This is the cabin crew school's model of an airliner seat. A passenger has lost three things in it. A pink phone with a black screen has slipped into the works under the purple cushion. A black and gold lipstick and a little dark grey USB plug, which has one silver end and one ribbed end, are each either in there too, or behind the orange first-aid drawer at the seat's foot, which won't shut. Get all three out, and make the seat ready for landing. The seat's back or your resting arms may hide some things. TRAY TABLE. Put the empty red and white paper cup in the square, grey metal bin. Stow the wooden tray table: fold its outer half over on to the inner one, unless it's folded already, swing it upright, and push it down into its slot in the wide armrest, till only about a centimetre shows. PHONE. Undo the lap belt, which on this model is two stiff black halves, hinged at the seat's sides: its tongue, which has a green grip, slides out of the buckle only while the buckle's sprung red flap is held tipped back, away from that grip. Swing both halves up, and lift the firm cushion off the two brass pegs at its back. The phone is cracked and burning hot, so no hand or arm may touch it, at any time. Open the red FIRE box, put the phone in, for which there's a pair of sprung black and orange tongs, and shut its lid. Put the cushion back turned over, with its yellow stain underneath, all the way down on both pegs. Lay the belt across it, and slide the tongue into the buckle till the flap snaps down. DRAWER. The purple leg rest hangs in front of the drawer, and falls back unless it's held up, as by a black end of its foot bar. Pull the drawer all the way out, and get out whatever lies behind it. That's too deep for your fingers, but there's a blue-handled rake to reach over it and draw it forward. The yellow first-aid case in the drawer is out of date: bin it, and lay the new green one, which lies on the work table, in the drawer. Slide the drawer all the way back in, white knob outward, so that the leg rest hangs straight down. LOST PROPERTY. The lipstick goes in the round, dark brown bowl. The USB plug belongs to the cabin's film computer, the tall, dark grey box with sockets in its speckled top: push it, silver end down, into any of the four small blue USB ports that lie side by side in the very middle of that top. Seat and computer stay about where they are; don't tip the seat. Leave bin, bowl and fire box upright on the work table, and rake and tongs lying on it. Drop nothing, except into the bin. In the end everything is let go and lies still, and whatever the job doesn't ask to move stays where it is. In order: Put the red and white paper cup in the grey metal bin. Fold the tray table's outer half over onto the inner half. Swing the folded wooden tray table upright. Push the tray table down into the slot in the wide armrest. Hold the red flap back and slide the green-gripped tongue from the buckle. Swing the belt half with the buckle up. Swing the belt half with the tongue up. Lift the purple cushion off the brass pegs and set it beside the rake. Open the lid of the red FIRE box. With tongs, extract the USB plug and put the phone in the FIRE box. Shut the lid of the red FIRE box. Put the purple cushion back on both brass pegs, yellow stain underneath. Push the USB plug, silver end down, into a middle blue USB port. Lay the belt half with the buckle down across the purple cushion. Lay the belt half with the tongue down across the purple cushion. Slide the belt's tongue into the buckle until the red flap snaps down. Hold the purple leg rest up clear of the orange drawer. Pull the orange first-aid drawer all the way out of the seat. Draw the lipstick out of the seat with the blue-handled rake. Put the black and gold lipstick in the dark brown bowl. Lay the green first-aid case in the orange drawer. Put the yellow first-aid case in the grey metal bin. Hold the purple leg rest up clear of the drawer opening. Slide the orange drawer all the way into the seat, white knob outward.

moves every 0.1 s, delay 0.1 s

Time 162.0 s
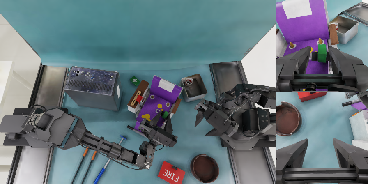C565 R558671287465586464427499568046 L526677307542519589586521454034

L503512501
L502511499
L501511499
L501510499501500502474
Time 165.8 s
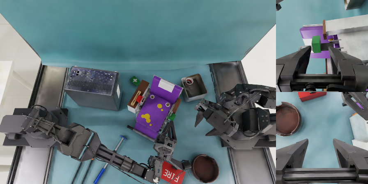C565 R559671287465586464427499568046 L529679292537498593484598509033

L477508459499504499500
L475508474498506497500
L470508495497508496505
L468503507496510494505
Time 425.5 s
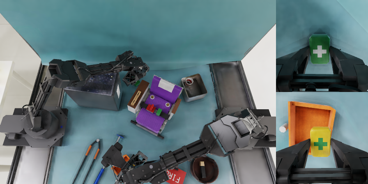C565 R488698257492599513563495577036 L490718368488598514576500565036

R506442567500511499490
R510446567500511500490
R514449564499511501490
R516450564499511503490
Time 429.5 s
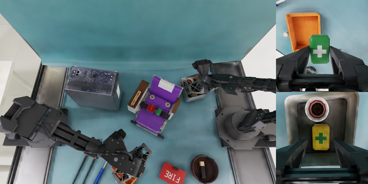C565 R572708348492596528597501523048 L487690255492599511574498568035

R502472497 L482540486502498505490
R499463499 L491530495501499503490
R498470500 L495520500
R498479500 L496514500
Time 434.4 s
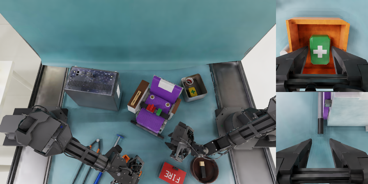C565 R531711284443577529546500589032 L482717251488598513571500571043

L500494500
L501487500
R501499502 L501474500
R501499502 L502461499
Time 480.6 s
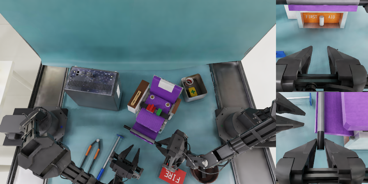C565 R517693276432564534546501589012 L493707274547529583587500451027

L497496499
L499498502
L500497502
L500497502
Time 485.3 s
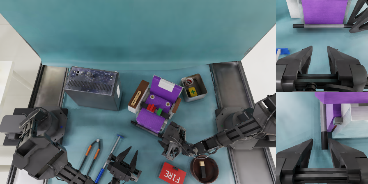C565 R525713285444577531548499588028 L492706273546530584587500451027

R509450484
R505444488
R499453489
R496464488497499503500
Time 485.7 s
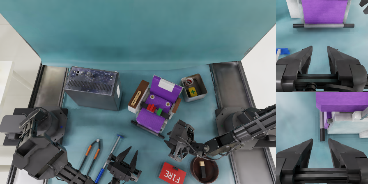C565 R529696284445577532548498588028 L492706273546530584587500451027

R495480488497498503500
R494488487498498502500
R492492487498497502500
R492493487498497502500
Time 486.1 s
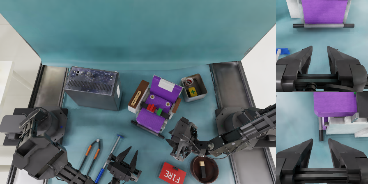C565 R529693284446577532549498587028 L492706273546530584587500451027

R493494487498497503500
R493494488498497503500
R492494488498497503500
R493494488498497503500
R493494488498497502500
R493494488498497502500
R493494489498497502500
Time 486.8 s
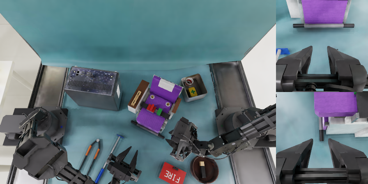C565 R530693284446578532549498587028 L492706273546530584587500451027

R493494489499497503500
R492494488499497503500
R492493488498497503500
R493494488498497503500
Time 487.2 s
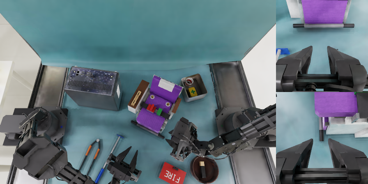C565 R529693284445577532549498587028 L492706273546530584587500451027

R493494488498497503500
R493494488498497503500
R493494488498497503500
R493494488498497502500
R493494488498497502500
R493494489498497502500
R493494489498497503500
R493494488498497503500
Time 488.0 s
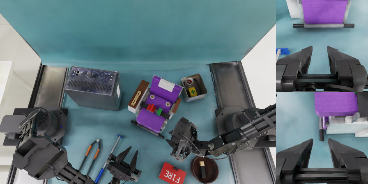C565 R529693284446578532548498587028 L492706273546530584587500451027

R492494488499497503500
R493494489499498503500
R493494488498497503500
R493495488498497502500
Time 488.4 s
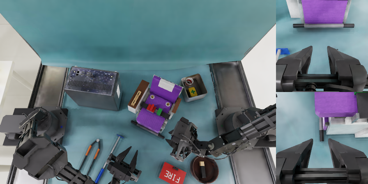C565 R529693284445577532549498587028 L492706273546530584587500451027

R493495488498497502500
R493495489498497502500
R493495489499497502500
R493495489498497502500
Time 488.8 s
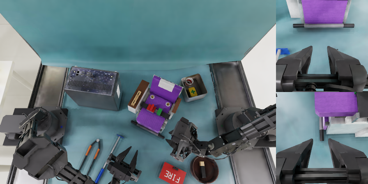C565 R529693284445577532548498587028 L492706273546530584587500451027

R493495489498497503500
R493495489498497503500
R493494489499497502500
R493494490499498502500
R493494489498498502500
R493495489498497503500
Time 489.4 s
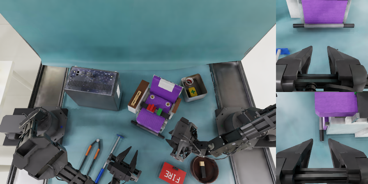C565 R529693284446578532549498587028 L492706273546530584587500451027

R492494488498497503500
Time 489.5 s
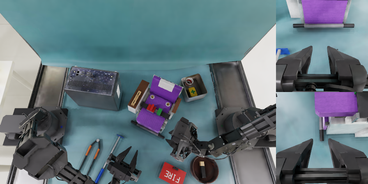C565 R529693284445577532549498587028 L492706273546530584587500451027

done
